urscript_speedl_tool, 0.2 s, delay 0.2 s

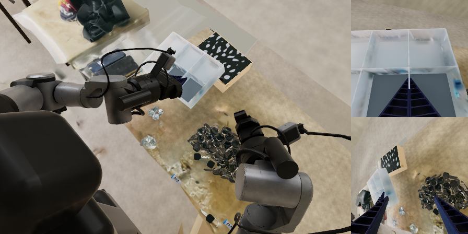R 188 732 245, 11 74 67, 39 59 -71, 86. L 31 840 455, 68 50 53, 69 -20 -70, 2. Camera 958, 0 94 35, 100 0 0

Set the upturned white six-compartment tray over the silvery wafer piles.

speedl(in_tool([-0.091, -0.145, -0.023, 0.12, -0.23, 0.62]), a=5) # right
rq_move(44) # right
speedl(in_tool([0.123, -0.042, -0.053, -0.20, 0.53, -0.32]), a=5) # left
rq_move(255) # left
